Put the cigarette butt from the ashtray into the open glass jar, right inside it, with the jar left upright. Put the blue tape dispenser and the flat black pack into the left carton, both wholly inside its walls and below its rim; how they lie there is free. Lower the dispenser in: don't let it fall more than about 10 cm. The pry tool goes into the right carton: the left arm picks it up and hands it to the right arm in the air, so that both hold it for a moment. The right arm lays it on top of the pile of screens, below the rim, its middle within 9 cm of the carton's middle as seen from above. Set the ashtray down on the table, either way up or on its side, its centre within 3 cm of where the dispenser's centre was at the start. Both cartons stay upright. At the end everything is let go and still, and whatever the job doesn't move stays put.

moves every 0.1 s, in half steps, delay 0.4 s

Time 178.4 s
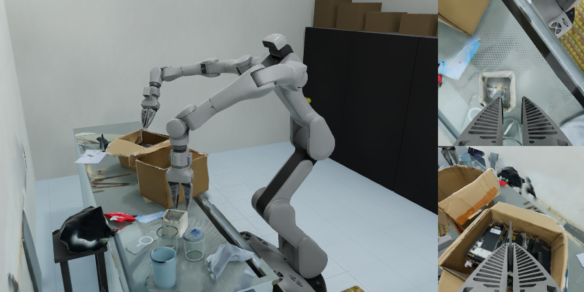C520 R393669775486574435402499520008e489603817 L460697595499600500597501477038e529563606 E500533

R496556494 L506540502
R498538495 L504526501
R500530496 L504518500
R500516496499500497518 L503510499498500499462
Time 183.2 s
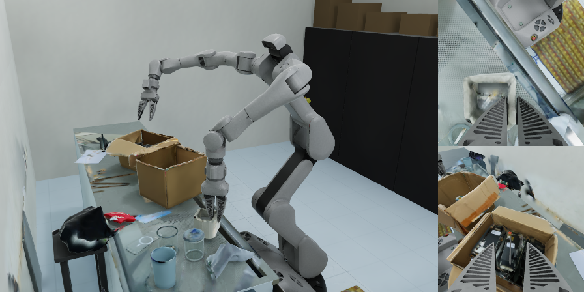C520 R393657779486575435402500521059e487589819 L495706587500600499597500477017e556561591 E500533

L500506504502500501523
L500504504502500501523
L502504505501500498520
L505504504501500498505
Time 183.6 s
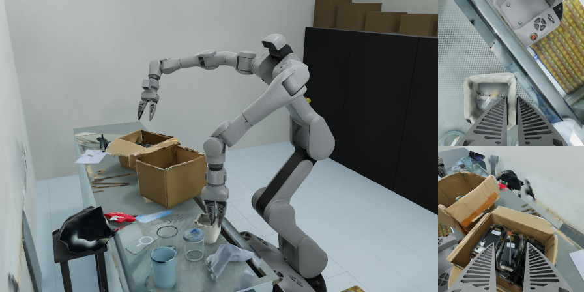C520 R393657779486575435402500521059e487589819 L496711587501600499597499477017e553563591 E500533

L507504505
L505502504
L505502504
L503502503
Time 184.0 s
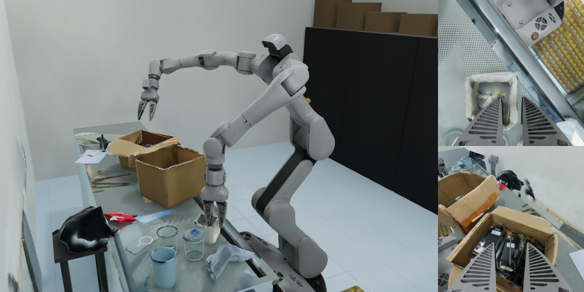C520 R393657779486575435402500521059e487589819 L495711587500600499597499477038e553563591 E500533

hold
hold
hold
hold
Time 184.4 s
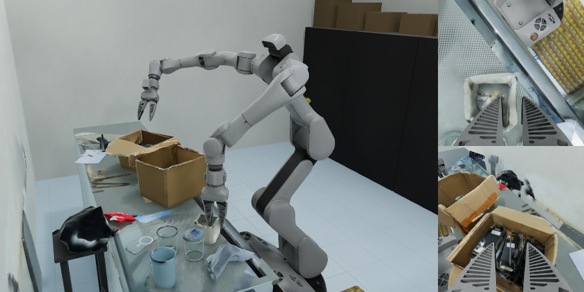C520 R393657779486575435402500521059e487589819 L496712587501600500597499477038e553563591 E500533

L500474500
L500450500
L498418493499500502511
L504396491501500503511
L506388483500500504527
L511388476500500504523
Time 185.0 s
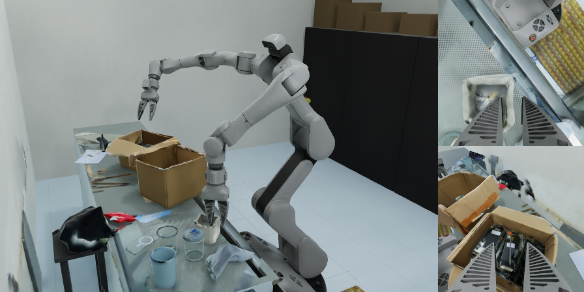C520 R393657779486575435402500521059e487589819 L497708587502600499597498477038e556561591 E500533

L508410479499502504522
L502430484499502504513
L499462491499500504507e517478506
L496486494e502482505
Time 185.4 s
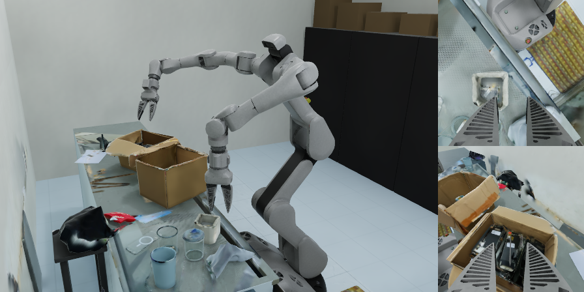C520 R393657779486575435402500521059e487589819 L500691585503600500597497477062e566556590 E500533

L487486495
L493492497
L496496499
L496496499
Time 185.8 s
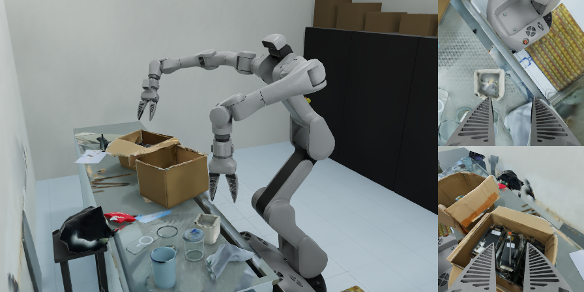C520 R393657779486575435402500521059e487589819 L503681583502600500597498477078e574553590 E500533

hold
hold
hold
hold
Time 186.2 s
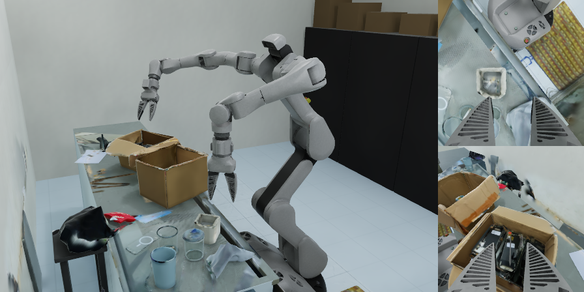C520 R393657779486575435402500521059e487589819 L502679583501600499597499477078e574552591 E500533

hold
hold
hold
hold
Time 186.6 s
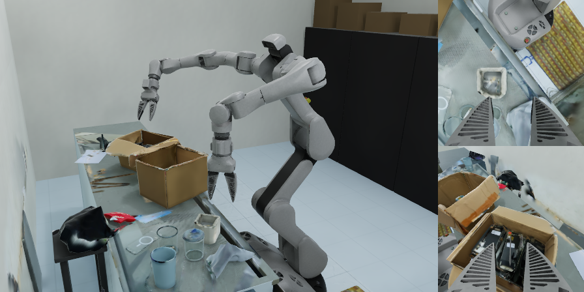C520 R393657779486575435402500521059e487589819 L502679582501600499597499477078e574551591 E500533

hold
hold
hold
hold
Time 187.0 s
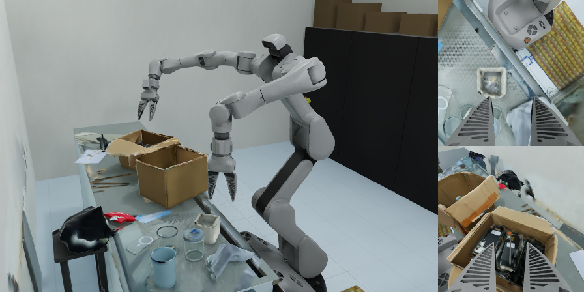C520 R393657779486575435402500521059e487589819 L502679582501600499597499477078e574551591 E500533

hold
hold
hold
hold
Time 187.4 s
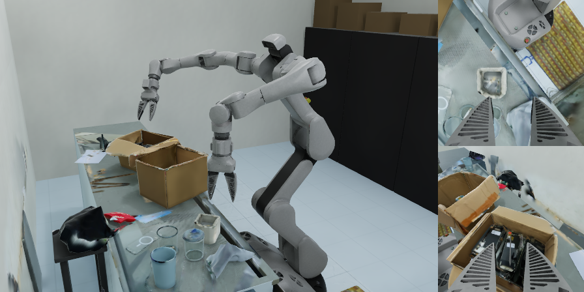C520 R393657779486575435402500521059e487589819 L502679582501600499597499477078e574551591 E500533

done
